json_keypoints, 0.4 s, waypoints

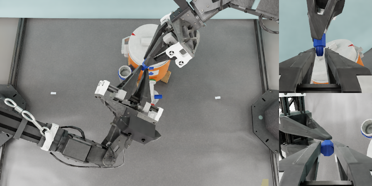R 84 -25 299, -40 73 -56, 83 3 -56, 15. L 62 -13 279, 93 -37 10, -28 -83 -48, 10. Camera -145 -12 810, 28 1 -96, 2 -100 0
{"right": {"points": [132.2, -112.7, 365.3, 70.0, -25.7, 308.2, 98.6, -24.8, 288.9]}, "left": {"points": [-49.2, 31.0, 266.8, 57.7, -25.6, 271.4, 66.1, -0.2, 285.9]}}

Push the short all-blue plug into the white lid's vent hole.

{"right": {"points": [132.2, -113.3, 364.0, 76.1, -26.2, 302.6, 92.6, -25.7, 291.4]}, "left": {"points": [-50.4, 31.4, 266.1, 54.8, -30.4, 267.0, 66.8, 5.6, 288.2]}}
